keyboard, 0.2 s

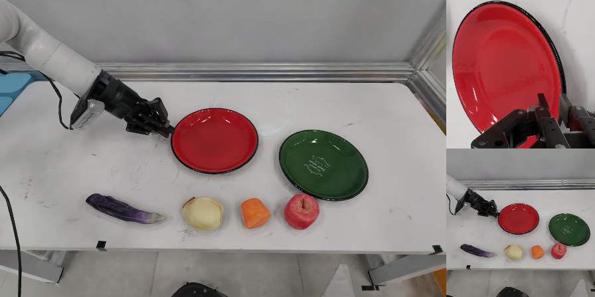R -150 458 423, 64 77 2, -77 64 -3, 19. Camera 526, 0 78 62, 100 0 0

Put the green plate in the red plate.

> d26 r8 s10 q1
